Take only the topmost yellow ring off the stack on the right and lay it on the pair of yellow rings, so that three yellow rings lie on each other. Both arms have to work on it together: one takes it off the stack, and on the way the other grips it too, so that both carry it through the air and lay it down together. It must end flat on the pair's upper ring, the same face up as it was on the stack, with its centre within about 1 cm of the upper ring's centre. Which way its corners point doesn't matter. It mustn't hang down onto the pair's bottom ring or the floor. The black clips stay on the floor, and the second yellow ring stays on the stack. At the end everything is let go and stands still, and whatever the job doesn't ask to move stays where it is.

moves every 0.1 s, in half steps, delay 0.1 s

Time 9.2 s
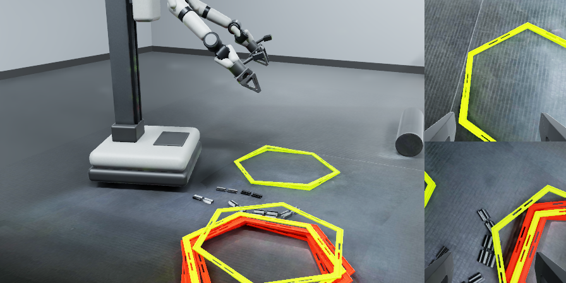C520 R546593644569572496506488401054e460497684 L573589783569572492478510403053e469504793

R490546481502496502500 L496550484
R496538486e504542499 L498534488
R499528490e504532501 L495530495499500504500
R497534492502496500500 L498538488
R506530497504494499500 L499532494
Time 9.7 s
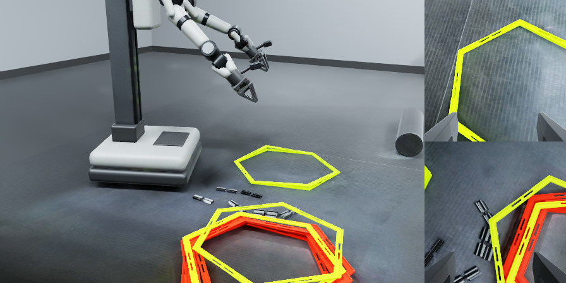C520 R543601640568573498507490401053e459505683 L572596779568573490478508403052e468513792

R496544488 L496548488498502502500
R498536484500498500500 L498536488
R490548487502498502500 L493554491
R499538490504496501500 L495538493
R501528490 L497526492
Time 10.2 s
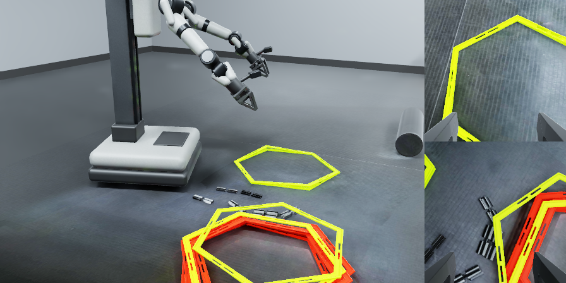C520 R542610639567574502512492401053e459514681 L572603777567573489477507403052e468522793

R496534486 L497542490498502502500
R498532486 L496538499
R490546485502500502500 L495552491499500504500
R496540486504498499500 L501534490
R492548485502498502500 L496552488498500502500
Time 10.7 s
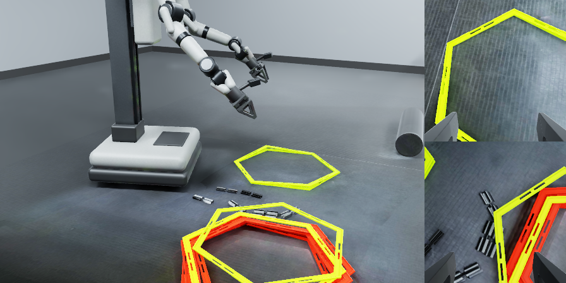C520 R541617637567575504513493401053e459521680 L572610776566574489476506403052e467532793

R498538486502498500500 L498536488
R501526490 L496532497
R495536491500500500500 L497542492498502502500
R500530488502498500500 L498536496
R494544487502500502500 L497548492e495556491
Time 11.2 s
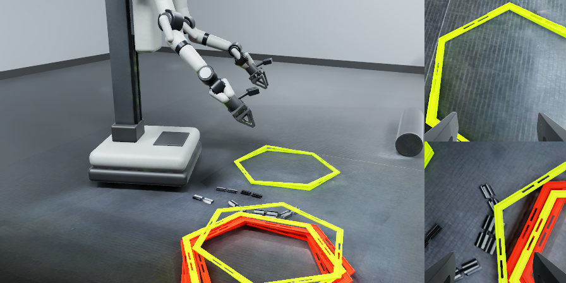C520 R540625635566575506515494401053e458530678 L571618774565575487476505403052e466541793

R500536486502498500500 L499534492e491556493
R496546486 L493556489496500502500
R500536488502498498500 L495542489
R501528492 L495532493
R497538490500500500500 L501538490
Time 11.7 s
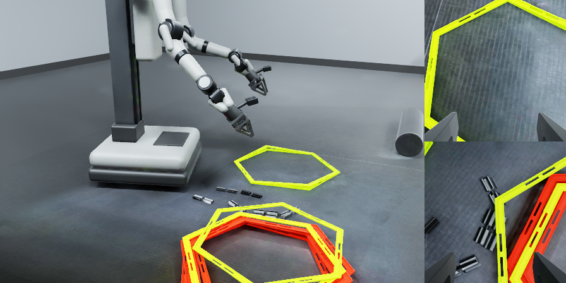C520 R539634633565576508517496402053e458539677 L571626773565575487475504403052e465552792

R498532488502500500500 L499534492
R493548489 L497552490498502502500
R496540488504500499500 L501534490
R495550489502500502500 L495554491
R498540488502498502500 L497538490
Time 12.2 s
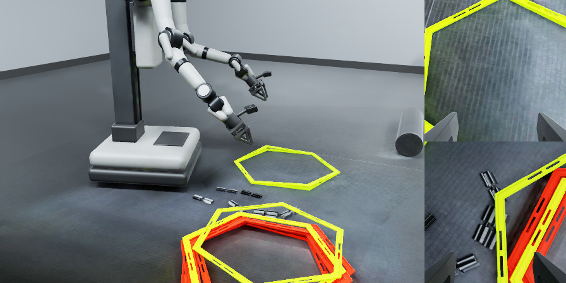C520 R538642631565576510518497402053e458547676 L571633771564575486475503403052e464560792

R499530490 L496532497
R497538490 L497544492498500502500
R503530490 L498536496
R499546492 L497552494
R503536492502500500500 L501536494
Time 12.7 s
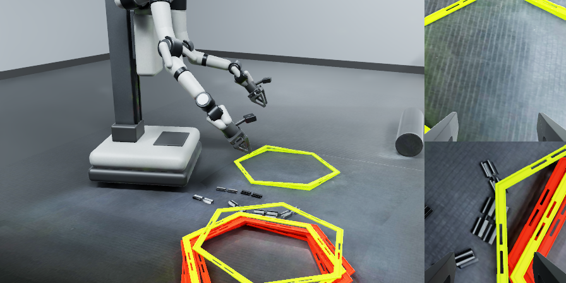C520 R536650630563577511519498402053e457556675 L570641770563576485474502403052e464570792

R499548490 L497552494498502502500
R502536488502498500500 L499536492
R503526490 L498528496
R501538492500502498500 L499542494
R505530491502500498500 L498538496
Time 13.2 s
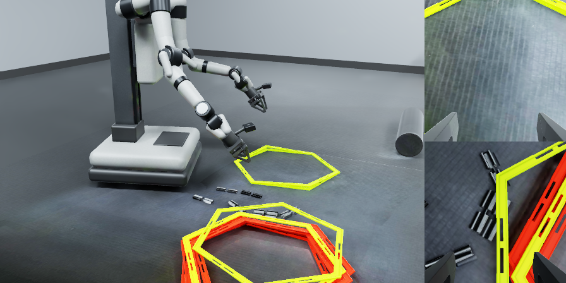C520 R536659628563577512521499402053e457565674 L571648769563576484474501403052e463580792

R499546494500502500500 L497552494
R503536492502500500500 L499536494
R499548492500502500500 L497552494
R503536490502500498500 L499536492
R501526492 L498530496
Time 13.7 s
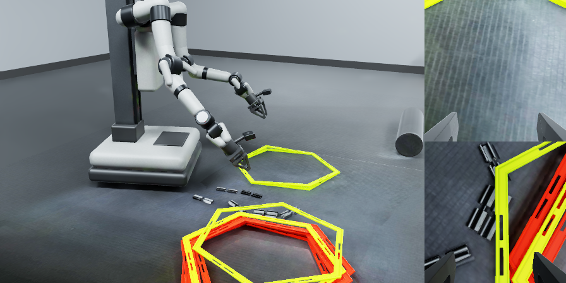C520 R536667628563577513521499402053e457573674 L571656768563576483473501404052e463589792

R497540494500502500500 L499542496
R501532494500500500500 L498536498
R499548496 L498552498500500502500
R503538494 L500536498
R499550496 L498554496
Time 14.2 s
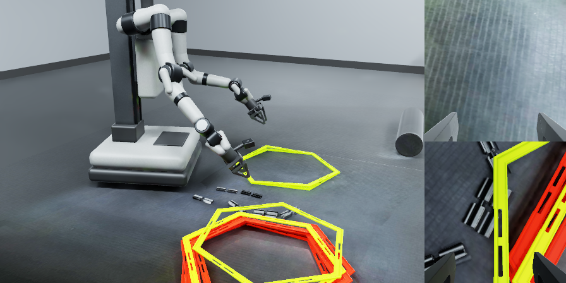C520 R535675627563577513521500402053e457582673 L570664767562576483473501404052e463597792

R503538494 L499538496
R503528496 L498530498
R502538498 L500540498
R503532496 L498536500
R502548498 L498550500
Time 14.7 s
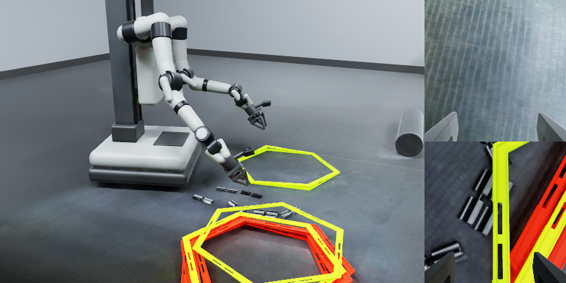C520 R535684627563577513521500402053e457590673 L570671767562576483473501404052e463606792

R504536498 L500536500
R503544496 L498544498
R503542496 L498544500
R504546498 L496548501
R504542498 L496546501
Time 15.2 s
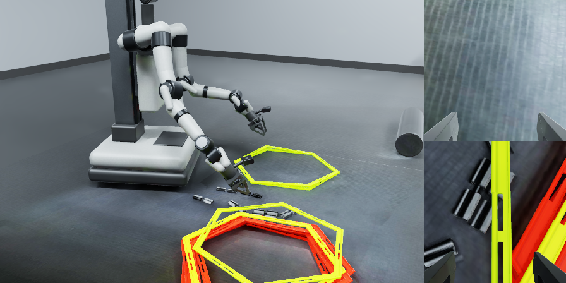C520 R535693626563577513521500402053e457599673 L571679767563576483473501404052e463615792

R504534498 L496542501
R504528498 L496534501
R504522498 L496528501
R504518498 L496524501
R502518500 L496522501
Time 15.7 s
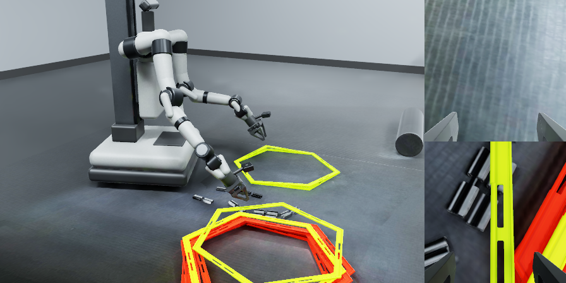C520 R535700626563577513521500402053e457606673 L571686767563576483473501404052e463622792

R502518500 L496522501
R500520500 L496520499
R500516500 L498516500
R500510500 L498512500
R500506500 L498506500
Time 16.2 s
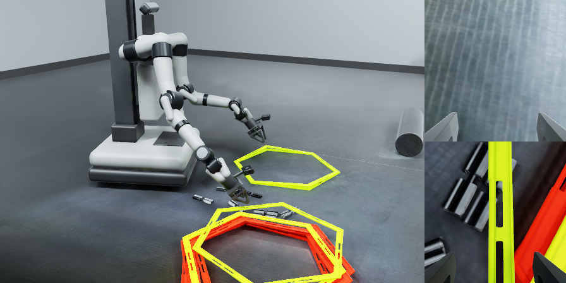C520 R536703626563577513521500402053e457610673 L571689767562576483473501404052e463626793

R500504502
L498506500
L498504500
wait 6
R504512498500500500488
R511522495500500500488
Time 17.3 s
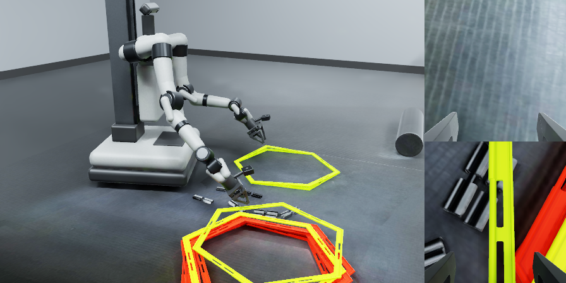C520 R536703626563577513521500402050e457611673 L570689767562577483473501404052e463627793

R509528495500500500493 L502506500
R505532495 L500514502
R500530498 L498514502
R500526498 L500508500
R500520498 L500506500
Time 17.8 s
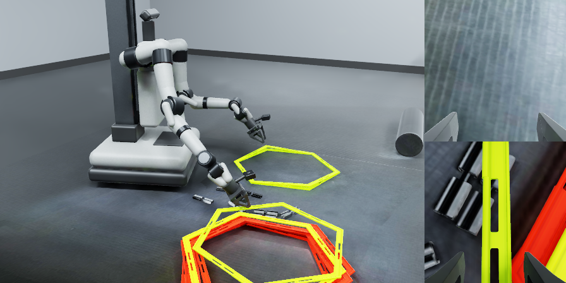C520 R537708625563576514521500402040e458616672 L570689767562577483473501404052e462634794

R500518498 L500506500
R498516500 L500506502
R498514500 L500506500
R500510500
R500510500
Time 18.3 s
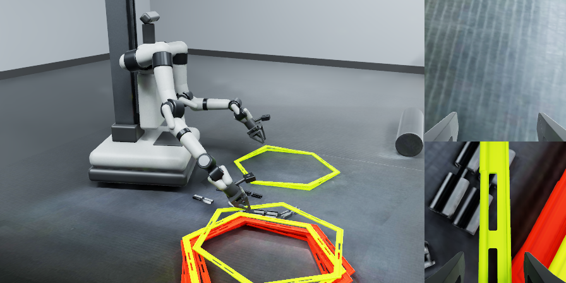C520 R537710625563576513521500402040e458619672 L570689767562576483473501404052e462637794

R498508500
R500506502
R498504500500500500460
R498504500500500500460
R498504502500500500475
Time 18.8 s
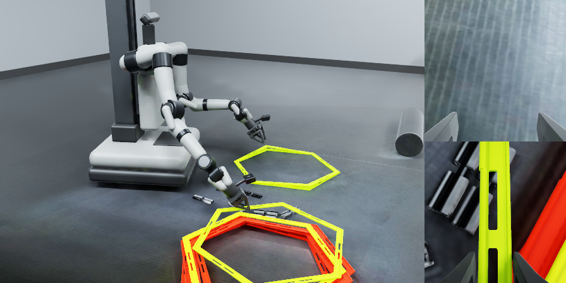C520 R538711625563576514521500402024e458620672 L570690767562576483473501404052e462637794

R498504502500500500478
R500504502500500500478
R500502500500500500478
R500498500
R500492500
R500482500
R500474500 L504496499
R502468500 L506490497
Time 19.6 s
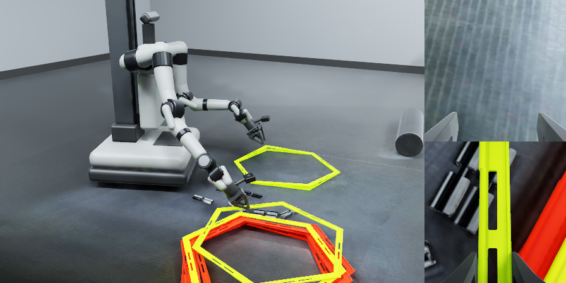C520 R537710625563577514521500402023e457619672 L570691767561577484473501404052e462636794

R502466500e430564521 L506488499e502498500
R500476500e430574521 L506488499e500508500
R493494507e449556515 L506496499
R479520507 L500504500
R482520500
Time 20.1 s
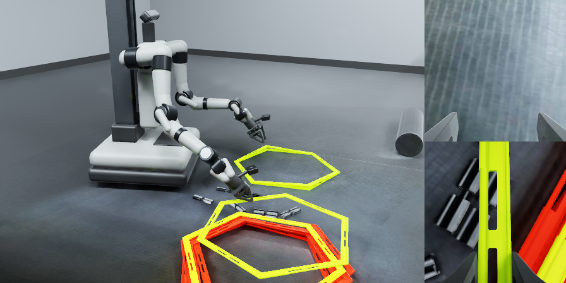C520 R539703625564576514522499402023e450625675 L570689767562576483473501404052e462635794

R494506499
R504496498
R501498496
R502500498
hold
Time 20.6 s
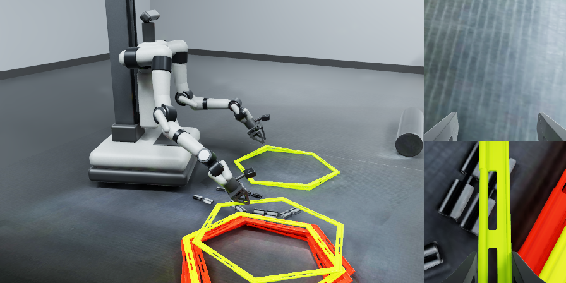C520 R537705625563577514521501402023e449626675 L570689767562577483473501404052e462635794

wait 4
R501494504
R499488510500498500490
R496492529500496500490
R489500544500494502490
R484510563502492502490
R482514577502490504490
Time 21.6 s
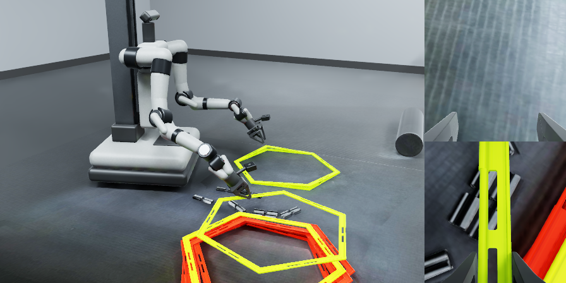C520 R539700629564576514524499403023e443630678 L570690767562577483473501404052e462635794

R483514585502490504490
R482510583501490504490
R482510567500492502490
R484510567500492502490
R485510572499490504490
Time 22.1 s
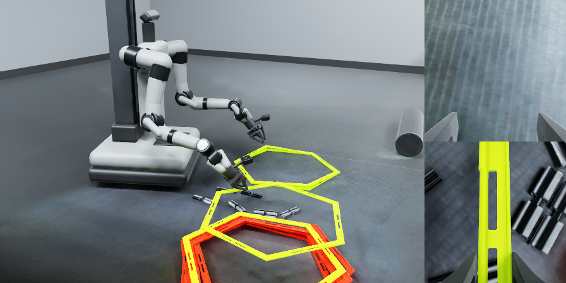C520 R536700647562576521531500405023e433637685 L570690767562577483473501404052e462635794

R489508570500490502490
R487510568500492502490
R483510569498492502490 Le499504490
R486510566498492502490 Le498504488
R488510566500492502490 L499502496
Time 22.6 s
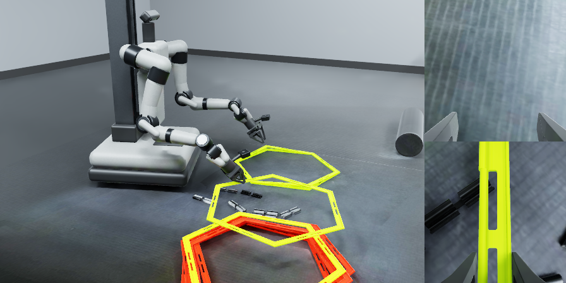C520 R535699665560576526540500408023e427640689 L570690767562577484473502404052e461635794

R486510564498494502490e475506509 L501502496
R490506562498494500490
R488506562498492500490
R486506562498492502490
R488508560498494502490
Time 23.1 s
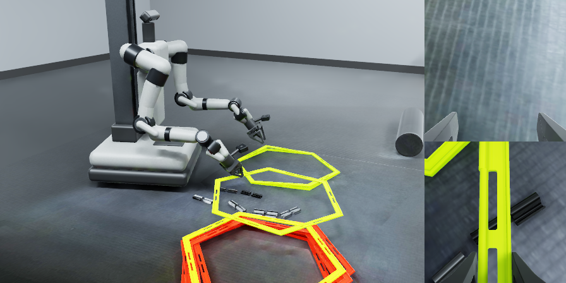C520 R534699681558576531546500411023e423641692 L570690767562577484473501404052e461635793

R488506562498494500490
R488506562498494500490
R490506560500492500490
R490506562500492502490
R490504564496494501490
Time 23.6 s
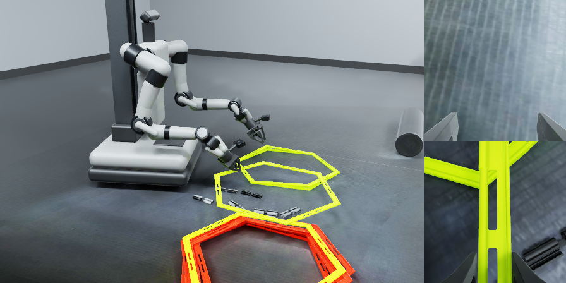C520 R531700697555576535553501415023e420642695 L570690767562577483473501404052e461635793

R492502562498494500490
R492504560500494500490
R490506562498494500490
R493502557498494500490
R492502564500492500490e501502504
